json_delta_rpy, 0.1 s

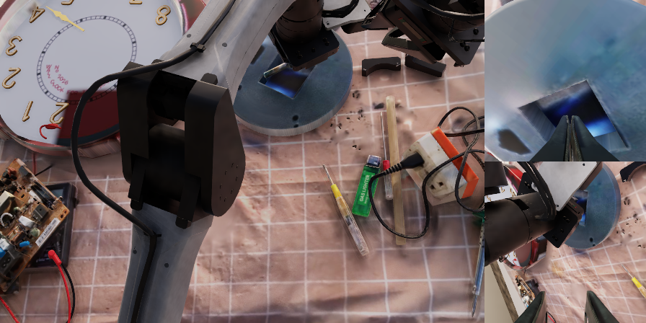R 382 -54 224, 37 56 -74, -37 -65 -67, 27. L 484 51 47, 15 12 -98, -89 -41 -19, 3. Camera 16 -12 692, 43 19 -88, 2 -98 -21

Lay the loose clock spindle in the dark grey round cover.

{"right": {"grip": 0.28}, "left": {"position": {"x": 0.6, "y": 0.2, "z": 0.2}, "grip": 0.00}}
